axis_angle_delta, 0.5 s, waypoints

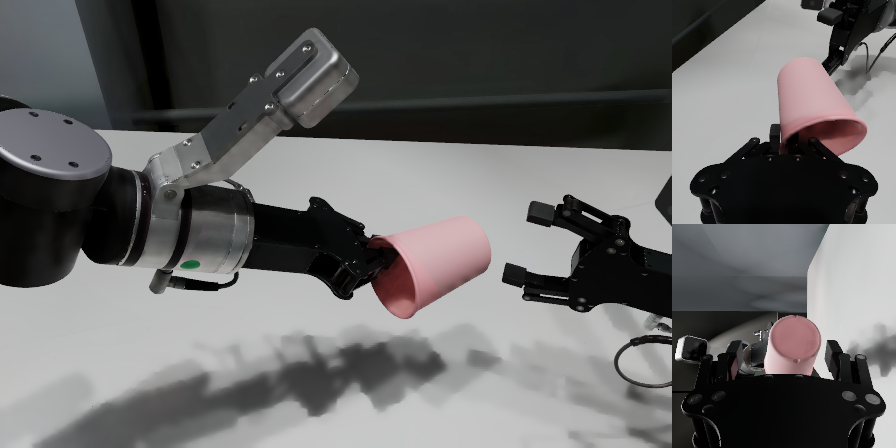R 463 -154 171, 39 92 -1, 0 -1 -100, 66. L 469 -34 159, 30 -82 -48, -94 -35 1, 7. Camera 174 29 483, 71 -6 -70, -4 -100 5

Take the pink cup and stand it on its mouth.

right position: 0.6 0.7 0.2; rotation: -0.09 -0.67 -0.74 0.2
left position: 0.9 0.7 1.3; rotation: -0.05 -0.11 -0.99 4.6; gripper: 0.0
